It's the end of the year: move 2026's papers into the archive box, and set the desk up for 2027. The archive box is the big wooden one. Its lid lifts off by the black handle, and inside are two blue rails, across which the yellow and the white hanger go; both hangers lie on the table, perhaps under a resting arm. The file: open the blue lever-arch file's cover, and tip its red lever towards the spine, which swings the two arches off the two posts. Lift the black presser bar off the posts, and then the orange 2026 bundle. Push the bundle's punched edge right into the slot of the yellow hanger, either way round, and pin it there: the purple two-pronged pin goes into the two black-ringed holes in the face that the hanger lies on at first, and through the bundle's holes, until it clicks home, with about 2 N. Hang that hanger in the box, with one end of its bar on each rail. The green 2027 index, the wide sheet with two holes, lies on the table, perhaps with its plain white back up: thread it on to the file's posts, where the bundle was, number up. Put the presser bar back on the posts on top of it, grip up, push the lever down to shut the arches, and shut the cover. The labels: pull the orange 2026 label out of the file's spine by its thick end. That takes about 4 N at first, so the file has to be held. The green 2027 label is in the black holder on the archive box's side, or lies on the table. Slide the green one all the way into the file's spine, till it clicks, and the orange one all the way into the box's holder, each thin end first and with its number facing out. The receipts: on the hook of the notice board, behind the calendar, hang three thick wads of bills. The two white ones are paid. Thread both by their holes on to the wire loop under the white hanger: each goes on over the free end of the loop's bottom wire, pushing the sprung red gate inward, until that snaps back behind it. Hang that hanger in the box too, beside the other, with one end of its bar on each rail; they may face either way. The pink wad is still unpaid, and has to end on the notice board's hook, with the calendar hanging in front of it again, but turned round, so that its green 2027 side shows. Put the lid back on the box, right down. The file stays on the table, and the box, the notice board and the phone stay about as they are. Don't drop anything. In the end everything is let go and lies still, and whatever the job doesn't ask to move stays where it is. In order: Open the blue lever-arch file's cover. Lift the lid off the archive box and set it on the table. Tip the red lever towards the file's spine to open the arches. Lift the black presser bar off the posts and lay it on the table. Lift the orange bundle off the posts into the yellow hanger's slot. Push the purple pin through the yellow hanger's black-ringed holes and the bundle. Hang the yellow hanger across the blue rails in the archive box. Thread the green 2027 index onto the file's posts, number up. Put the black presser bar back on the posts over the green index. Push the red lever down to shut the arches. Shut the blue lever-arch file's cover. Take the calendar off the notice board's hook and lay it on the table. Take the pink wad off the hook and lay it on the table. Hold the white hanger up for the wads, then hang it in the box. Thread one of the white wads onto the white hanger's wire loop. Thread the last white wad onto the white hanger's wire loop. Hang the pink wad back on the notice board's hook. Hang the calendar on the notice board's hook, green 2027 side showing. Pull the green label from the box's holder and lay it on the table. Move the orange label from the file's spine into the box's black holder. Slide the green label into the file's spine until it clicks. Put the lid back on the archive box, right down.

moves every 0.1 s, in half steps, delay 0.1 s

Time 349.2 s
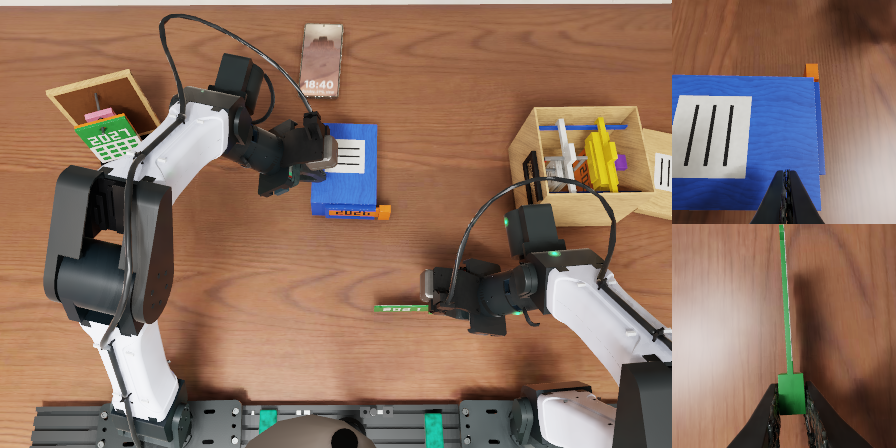C570 R535713291444583502502500600012 L495698339571570493493497400000

R491516492 L510496489507506497500
R493514493 L510500489507506497500
R493508495 L511504486504506499500
R492502497 L511506486502506498500
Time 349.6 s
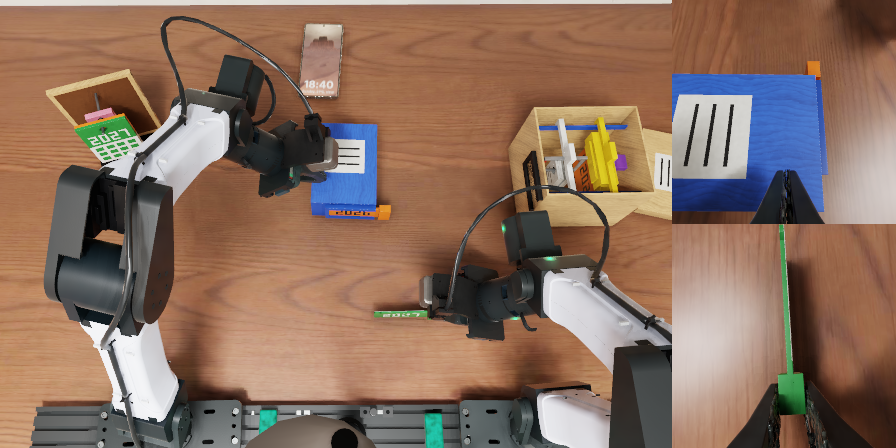C570 R535716290444583501502500600012 L495699339571570494493498400000

R494502499 L511508484502506500500
R494500499 L509506485502506498500
R494500497 L508502487
R494500497 L508498489503504496500
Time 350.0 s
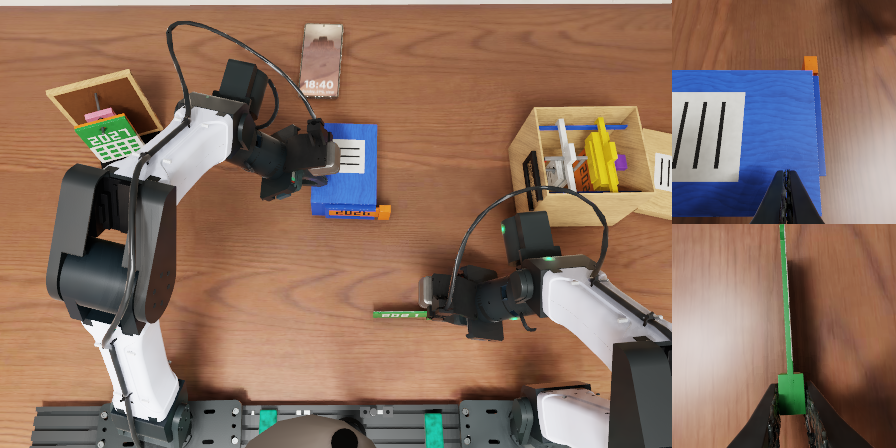C570 R535716290443582501502500600012 L495700338570571493492498400000

R494500497 L508496489503504496500
R496500499 L508494489
L508494489
L508492491
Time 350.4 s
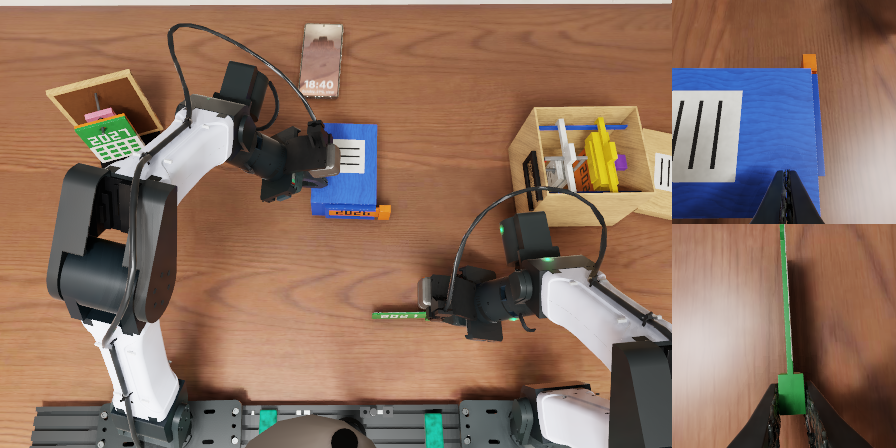C570 R534716290443582500501500600012 L495701337570571493492498400000

L507490495
L504486499
L504486501
L504486501
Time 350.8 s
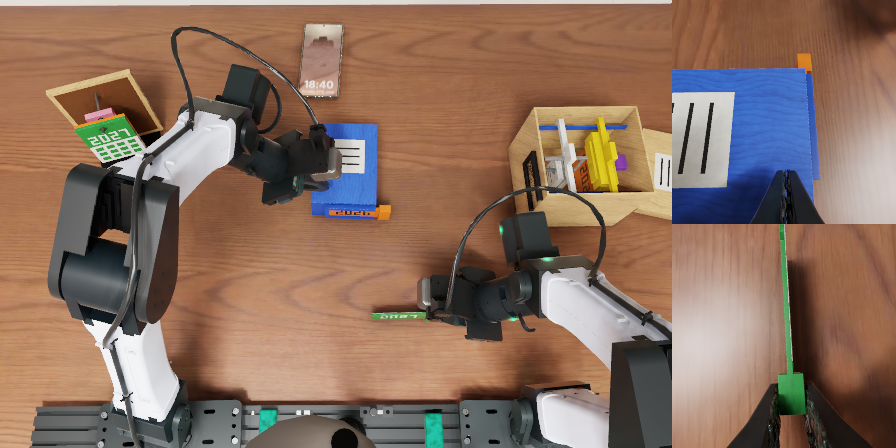C570 R534716290443582500501500600012 L496702336570571492491498400000

L502488500
L502488500
L502490500
L500496500
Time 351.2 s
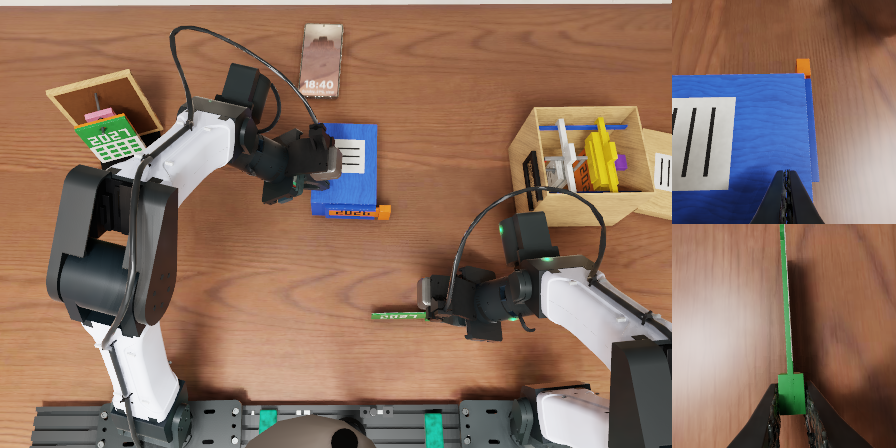C570 R534716290443582500501500600012 L496700336571570492490499400000

hold
hold
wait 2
R500500500500500500519 L502514498498498502500
R500500500500500500519 L507526497498494502500
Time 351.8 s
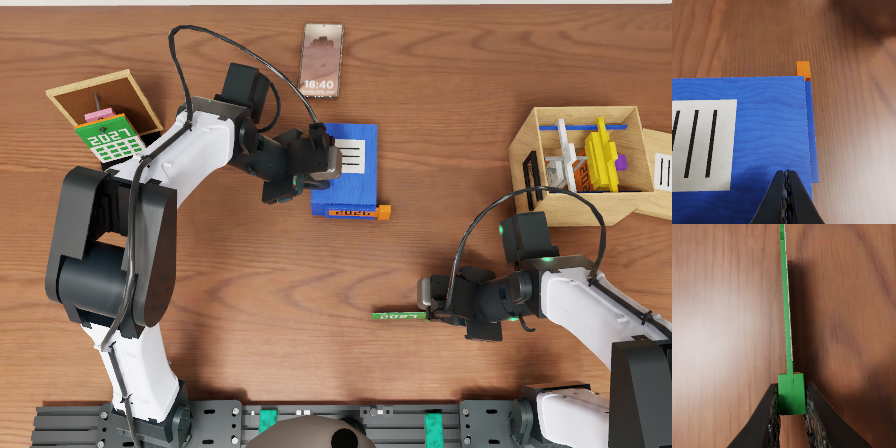C570 R534716290443582500501500600016 L496700337571570493490499400000

R500500500500500500510 L505538495498494502500
L501546492497492504500
L492546487490492509500
L485546479484494514500
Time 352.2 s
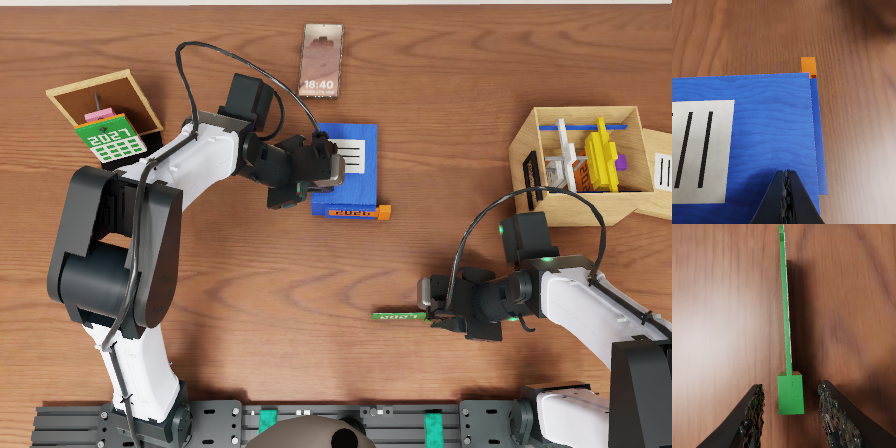C570 R534716290443582500501500600030 L498704336572569496491503400000

L483544481483494515500
L483544483483494515500
L481548483483494517500
L479552482483494517500
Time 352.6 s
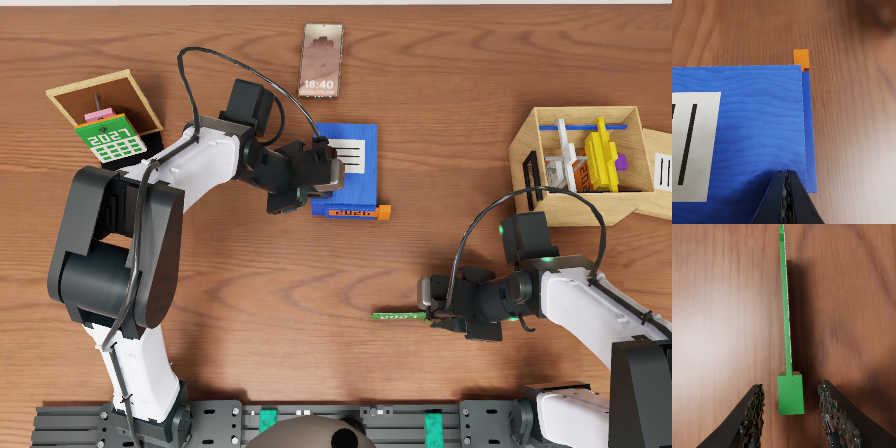C570 R534716290443582500501500600030 L497705335571570495492501400000

L477558480483494519500
L475562478482494521500
L474568475480494523500
L472572473480494523500
L472570473480494523500
L472570473480494523500
L472570473480494523500
L474570473480494523500
L474570473480494523500
L472570473480494523500
L472570473480494523500
L474570473480494523500
R510480516504502499500 L474570473480494523500
R519460530508504499500 L472570473480494523500
R525452534512504500500 L472570473480494523500
R525454534516502499500 L472570473480494523500
R538448518511500498500 L474570473480494523500
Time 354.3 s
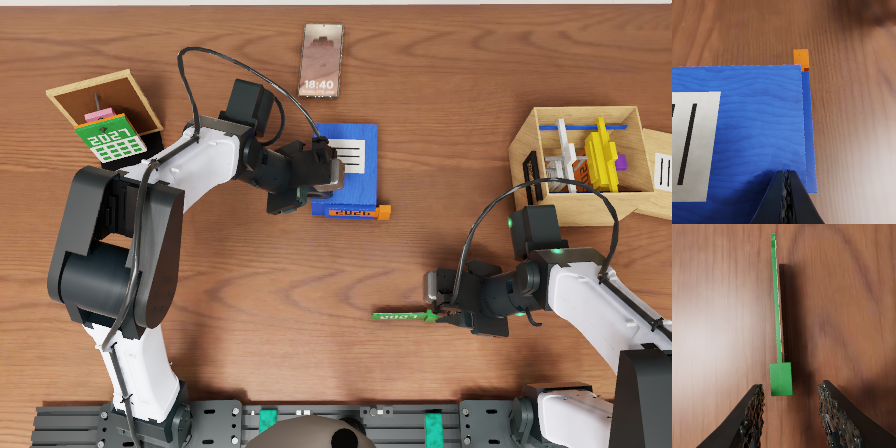C570 R536712291443582501502500600030 L497705335571570495492501400000

R553434513509500495500 L474570473480494523500
R527446547513498496500 L472570473480494523500
R497466579516496499500 L472570473480494523500
R474482583508500499500 L474570473480494523500
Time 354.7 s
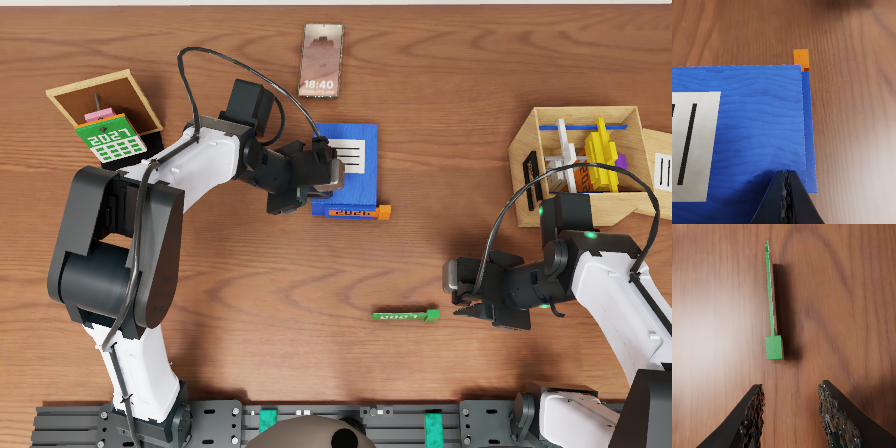C570 R541704294443582502503499600030 L497705335571570495492501400000

R478490557 L472570473480494523500
R476486559498508502500 L472570473480494523500
R474486571498510502500 L474570473480494523500
R470484586500510502500 L474570473480494523500
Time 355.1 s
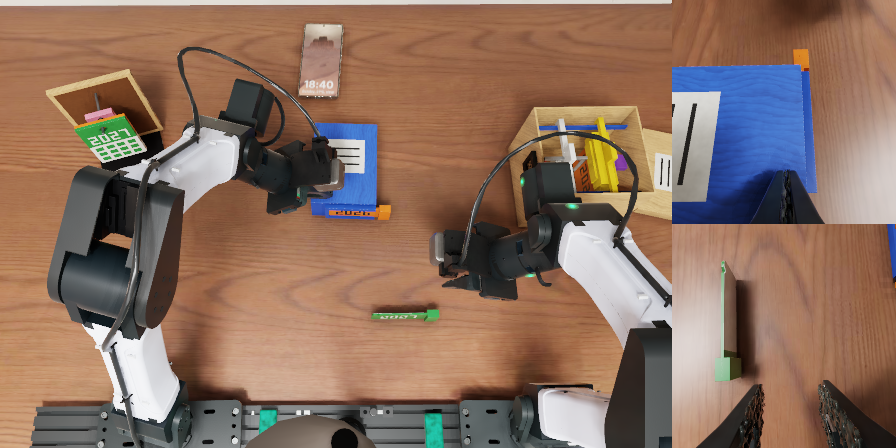C570 R537704304443582503501497600030 L497705335571570495492501400000

R469484588500510500500 L474570473480494523500
R471484588500510500500 L472570473480494523500
R473486587500510498500 L472570473480494523500
R475486587498512498500 L472570473480494523500
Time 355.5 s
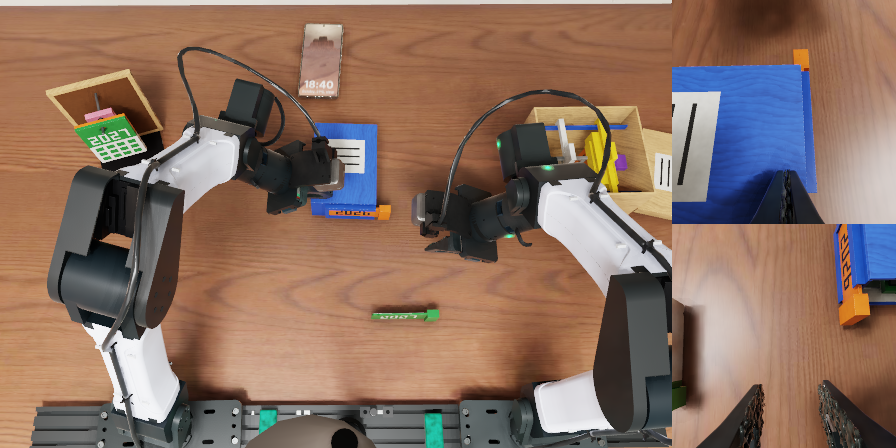C570 R531702318442581505502496600030 L497705335571570495492501400000

R476488585500510498500 L474570473480494523500
R479488580501510496500 L474570473480494523500
R486492561501510496500 L472570473480494523500
R496494538501508496500 L472570473480494523500
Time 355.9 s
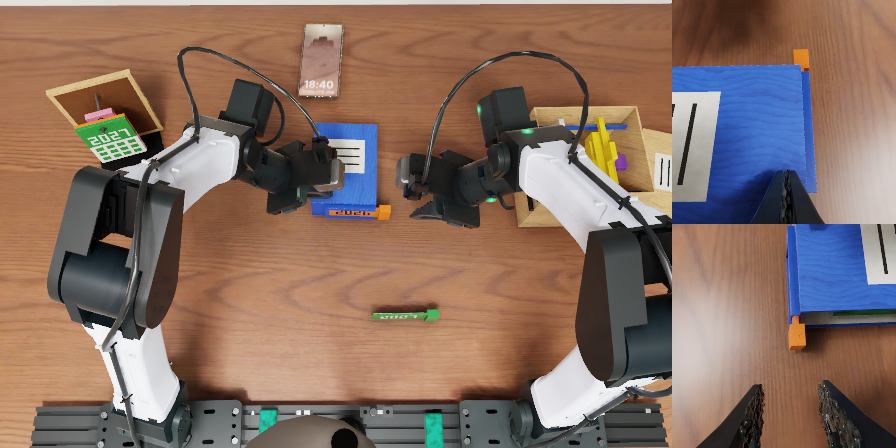C570 R526701330441581506505496600030 L497705335571570495492501400000

R503498521499508496500 L474570473480494523500
R505510505497506495500 L474570473480494523500
R505518497495504495500 L472570473480494523500
R506522491493504495500 L472570473480494523500
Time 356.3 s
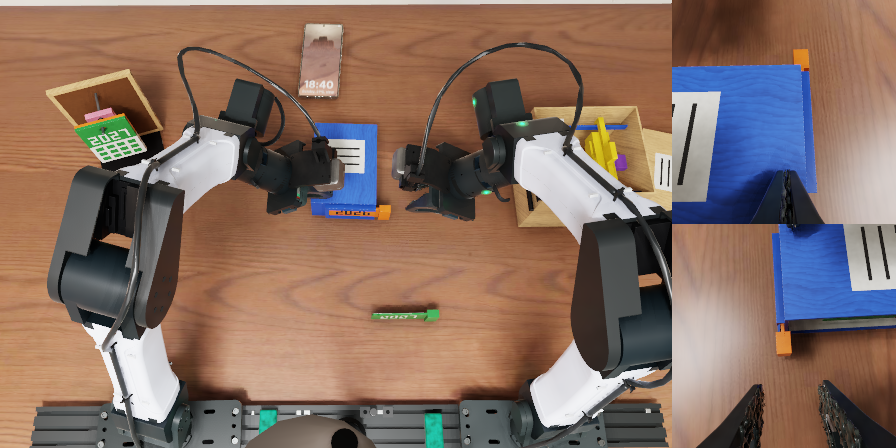C570 R526701332441581507506496600030 L497705335571570495492501400000

R500526490493504495500 L472570473480494523500
R497528491493504495500 L474570473480494523500
R497528493495504495500 L474570473480494523500
R499528494495504495500 L472570473480494523500
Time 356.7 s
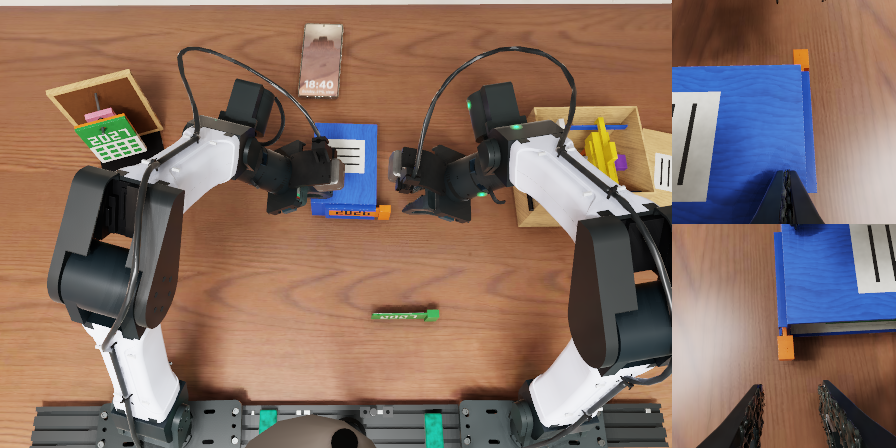C570 R524703332441581506506497600030 L497705335571570495492501400000

R499526494495502495500 L472570473480494523500
R497526493495502493500 L472570473480494523500
R499526496497502493500 L472570473480494523500
R503522494497502493500 L472570473480494523500
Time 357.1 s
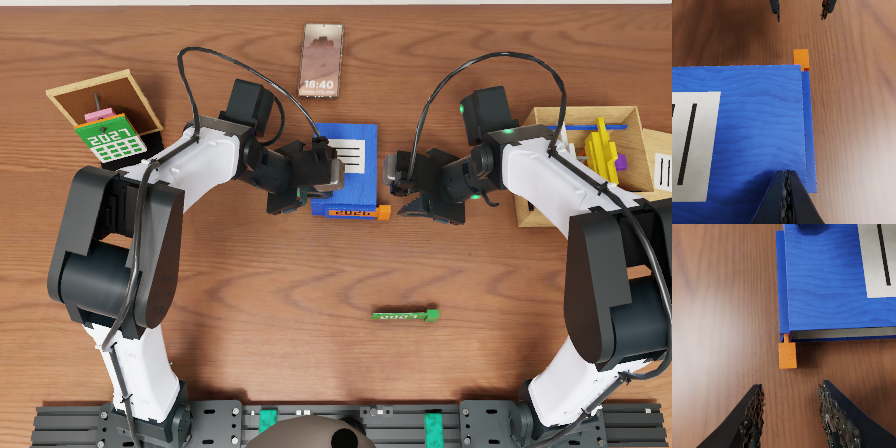C570 R522705332441581506505496600030 L497705335571570495492501400000

R507518495495504495500 L474570473480494523500
R509514495495504495500 L474570473480494523500
R509514495495504495500 L472570473480494523500
R509512495497504495500 L472570473480494523500
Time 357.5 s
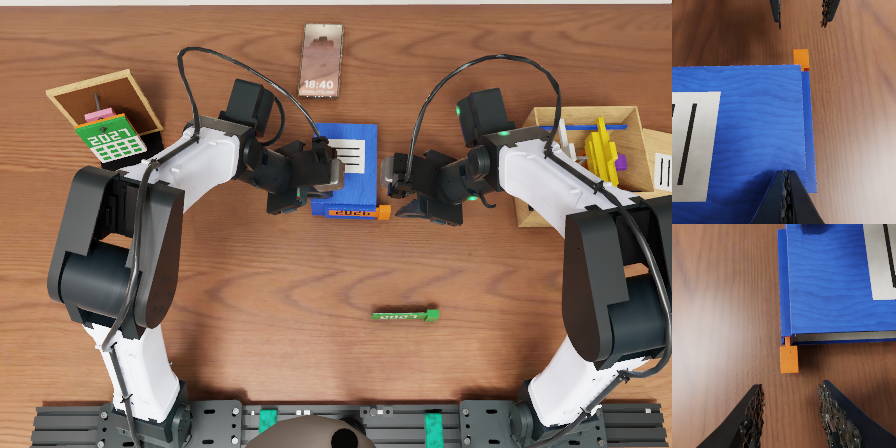C570 R522706332441581505504497600030 L497705335571570495492501400000

R509512495497504495500 L474570473480494523500
R507512497497504495500 L472570473480494523500
R506508501 L472570473480494523500
R504504501 L474570473480494523500
L472570473480494523500
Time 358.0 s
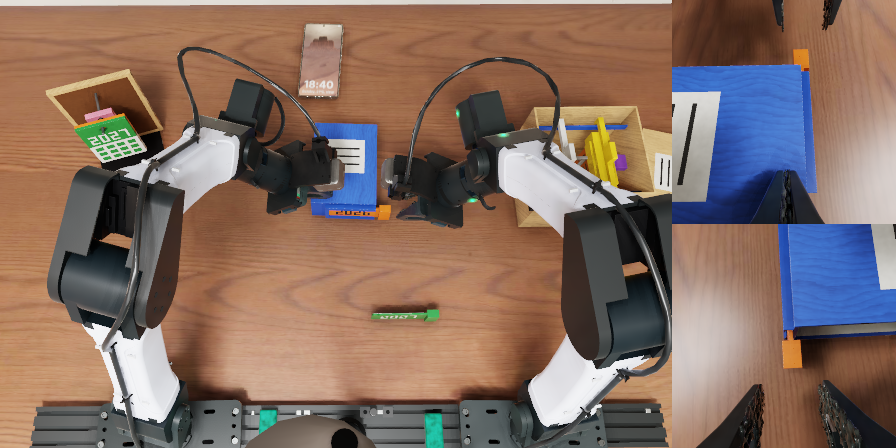C570 R523707331443582505506498600030 L497705335571570495492501400000

L472570473480494523500
L472570473480494523500
L474570473480494523500
R490502509 L472570473480494523500
R479506519502498498500 L472570473480494523500
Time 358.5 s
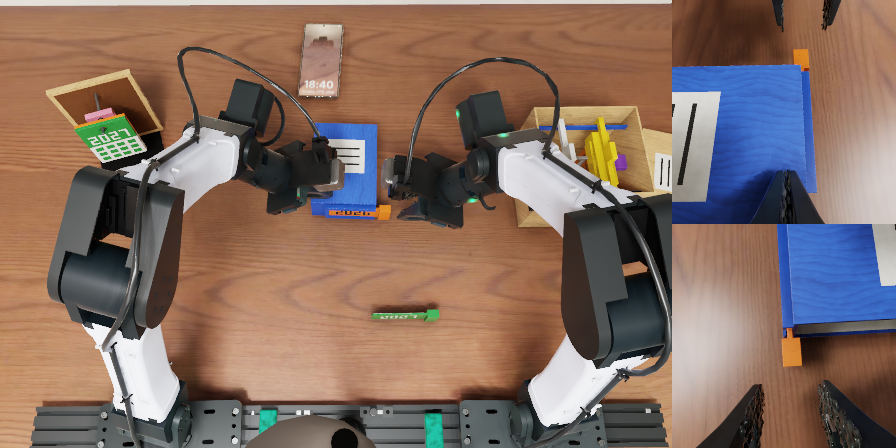C570 R523707331443582505506498600030 L497705335571570495492501400000

R478514511500498498500 L474570473480494523500
R481514507500498500500 L474570473480494523500
R487508506500500500500 L472570473480494523500
R490510500 L472570473480494523500
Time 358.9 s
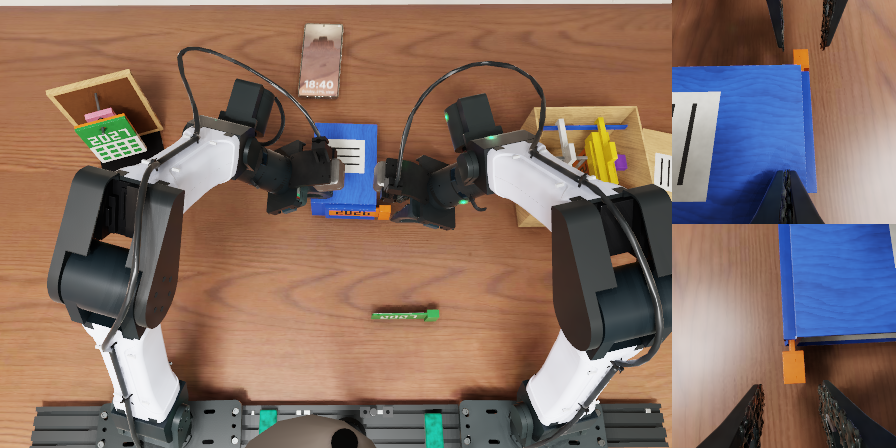C570 R521711331444583504505499600030 L497705335571570495492501400000

R492510497 L474570473480494523500
R490510498 L472570473480494523500
R488512500 L472570473480494523500
R488512502 L474570473480494523500
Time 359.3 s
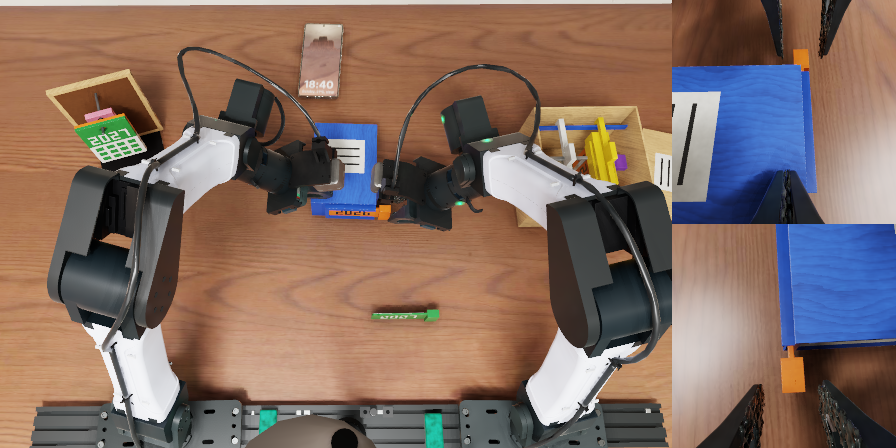C570 R520712332444583504506499600030 L497705335571570495492501400000

R487510504 L472570473480494523500
R491506505 L472570473480494523500
R493502505 L474570473480494523500
R493498505 L474570473480494523500
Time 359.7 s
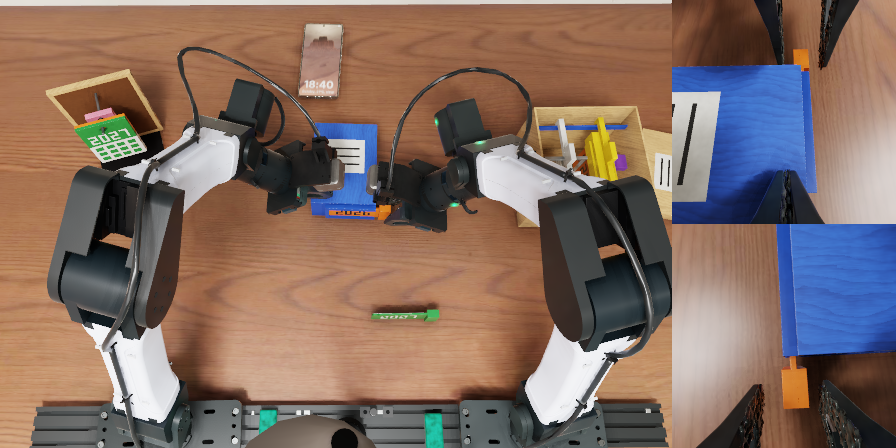C570 R518714331444583503506500600030 L497705335571570495492501400000

R493496505 L472570473480494523500
R495496505 L472570473480494523500
R495496505 L474570473480494523500
R495496505 L472570473480494523500
R495496505 L472570473480494523500
R497496506 L472570473480494523500
R499496508 L472570473480494523500
R499496508 L474570473480494523500
R499496506 L472570473480494523500
